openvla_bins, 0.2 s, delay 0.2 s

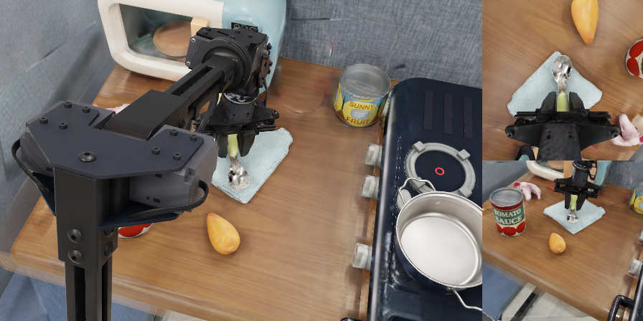R -10 -20 666, -10 59 80, -98 9 -20, 18. Camera 576, 0 -57 -82

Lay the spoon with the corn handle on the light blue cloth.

128 127 128 128 128 128 0
